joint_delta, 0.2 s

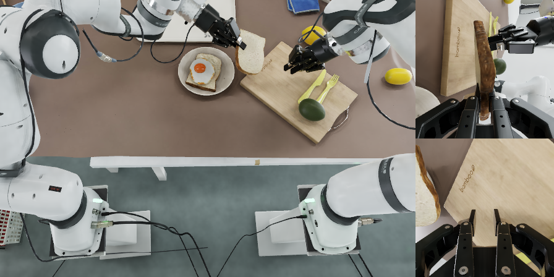R joints 13 -10 -12 -150 45 135 -26, 426 -292 66, 5 54 -84, -8 -84 -54, 29. L joints -13 36 -28 -94 -58 114 29, 471 -121 122, -45 -80 -40, -19 -35 92, 12. Camera -140 7 901, 36 -2 -93, -1 -100 2

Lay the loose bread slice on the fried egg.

R500495493496506487486501 L514484493475470514517499
